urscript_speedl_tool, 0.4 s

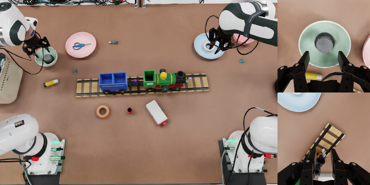R 374 793 540, -5 99 -11, 61 -5 -79, 32. L -584 939 619, -1 100 0, 85 1 53, 65. Camera 1035, -1 93 36, 100 1 0

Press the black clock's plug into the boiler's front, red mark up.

speedl(in_tool([0.001, -0.002, -0.001, 0.01, 0.00, 0.00]), a=5) # right
rq_move(161) # right
speedl(in_tool([-0.001, 0.001, 0.062, 0.00, 0.00, 0.00]), a=5) # left
rq_move(67) # left
